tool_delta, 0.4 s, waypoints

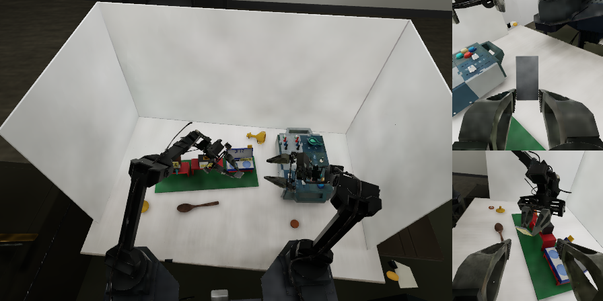R 164 817 485, -95 19 23, 21 -11 97, 63. L 39 892 515, 74 42 -52, -64 21 -74, 27. Camera 1059, 0 82 57, 100 -1 0

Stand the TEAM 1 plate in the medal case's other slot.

R500500500500500500501 L504481445516511504473
